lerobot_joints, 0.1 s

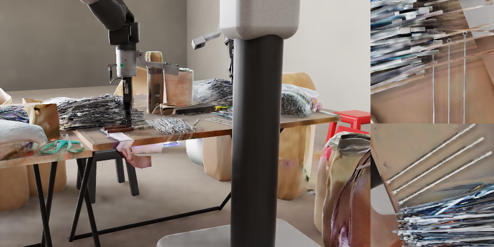R joints 72 29 -106 -79 46 58 54, 312 -87 131, -40 13 -91, 86 -27 -42, 0. L joints -2 69 54 -108 27 22 -51, 202 309 33, 0 0 -100, -96 29 0, 6. Camera -1027 579 284, 92 -34 -20, -34 -94 -1
{"right_j1.pos": 72.2, "right_j2.pos": 29.1, "right_j3.pos": -106.2, "right_j4.pos": -79.3, "right_j5.pos": 45.7, "right_j6.pos": 57.7, "right_j7.pos": 53.7, "right_grip.pos": 0, "left_j1.pos": -1.7, "left_j2.pos": 68.9, "left_j3.pos": 54.3, "left_j4.pos": -108.3, "left_j5.pos": 27.4, "left_j6.pos": 21.9, "left_j7.pos": -51.0, "left_grip.pos": 8}

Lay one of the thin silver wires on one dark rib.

{"right_j1.pos": 72.2, "right_j2.pos": 29.1, "right_j3.pos": -106.2, "right_j4.pos": -79.3, "right_j5.pos": 45.7, "right_j6.pos": 57.7, "right_j7.pos": 53.7, "right_grip.pos": 0, "left_j1.pos": -2.3, "left_j2.pos": 68.2, "left_j3.pos": 54.6, "left_j4.pos": -107.6, "left_j5.pos": 27.9, "left_j6.pos": 21.0, "left_j7.pos": -51.7, "left_grip.pos": 8}
